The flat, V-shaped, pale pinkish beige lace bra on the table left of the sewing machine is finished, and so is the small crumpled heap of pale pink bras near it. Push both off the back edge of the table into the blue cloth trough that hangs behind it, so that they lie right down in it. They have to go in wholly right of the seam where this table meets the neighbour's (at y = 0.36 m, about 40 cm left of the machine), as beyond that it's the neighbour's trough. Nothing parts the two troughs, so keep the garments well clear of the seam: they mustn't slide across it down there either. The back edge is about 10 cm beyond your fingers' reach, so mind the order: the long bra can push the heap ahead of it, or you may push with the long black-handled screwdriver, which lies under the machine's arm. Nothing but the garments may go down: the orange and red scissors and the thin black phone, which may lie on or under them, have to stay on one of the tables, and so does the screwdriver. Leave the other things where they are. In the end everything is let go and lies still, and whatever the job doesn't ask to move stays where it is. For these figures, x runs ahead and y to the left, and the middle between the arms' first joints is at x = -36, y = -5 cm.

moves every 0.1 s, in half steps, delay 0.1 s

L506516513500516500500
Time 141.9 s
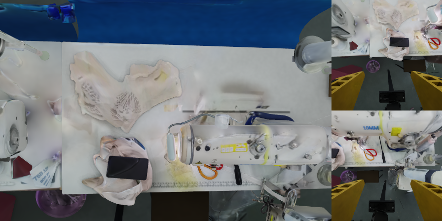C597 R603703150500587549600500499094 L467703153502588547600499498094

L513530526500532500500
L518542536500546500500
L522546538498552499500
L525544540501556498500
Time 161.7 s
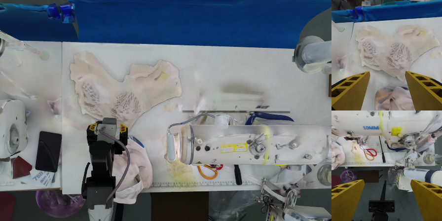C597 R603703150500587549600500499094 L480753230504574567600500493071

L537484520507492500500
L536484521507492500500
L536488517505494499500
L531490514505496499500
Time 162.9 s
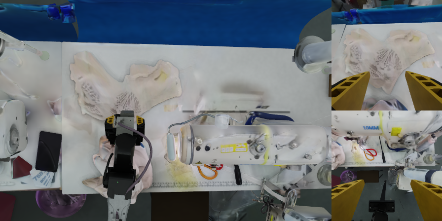C597 R603703150500587549600500499094 L491754236501571571600500498071

L508484502
L509484501
L509484501
L509484501
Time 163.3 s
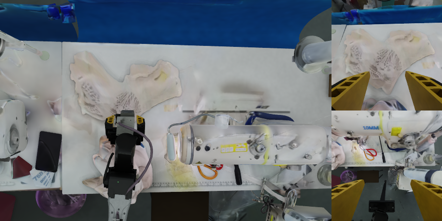C597 R603703150500587549600500499094 L491754236500571571600500499071

L507488500
L503490499
L500490500
L498490499
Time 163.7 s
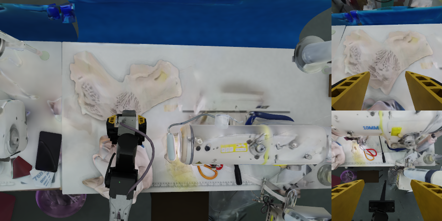C597 R603703150500587549600500499094 L492754236501570571600500499071

L498490499
L498492499
L498492499
L498492499
L498492499
L498492499
L498492499
L500492500
L498492499
L500492500
L500492500
L503518506505500499500
L509544512507500500500
L512574512505500499500
L511608497495500501500
L511620493489500503500
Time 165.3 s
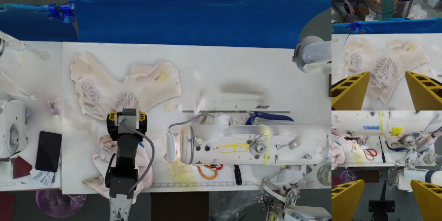C597 R603703150500587549600500499094 L493751241502561580600499499071

L509630489485500503500
L505630487482500503500
L503622488482500503500
L504608486483500502500
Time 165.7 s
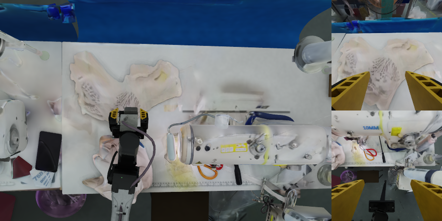C597 R603703150500587549600500499094 L493757242501560580600499499071

L504602486485500503500
L503600488485500503500
L504604486483500502500
L504608486483500502500
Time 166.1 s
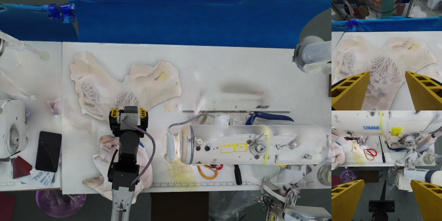C597 R603703150500587549600500499094 L493760242501561579600499499071

L503604488485500503500
L503594488485500503500
L504588486485500503500
L504582486487500502500
